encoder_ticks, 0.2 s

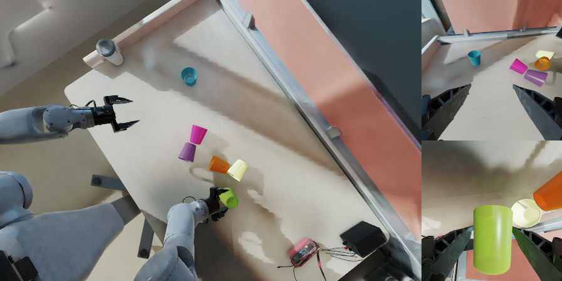R joints 18 -89 -83 -107 37 50 -5, 461 -226 78, 69 -28 -67, 51 84 17, 68. L joints 162 -29 -131 -133 -64 19 7, 352 302 184, 78 -20 -60, -26 -97 0, 83. Camera 506 -28 997, 5 6 -100, 82 -57 0
2251,1033,1107,827,2470,2619,1986,68,3893,1717,552,538,1318,2269,2125,83

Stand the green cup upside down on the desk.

2194,977,1055,862,2468,2657,1959,61,3893,1717,552,538,1318,2269,2125,83
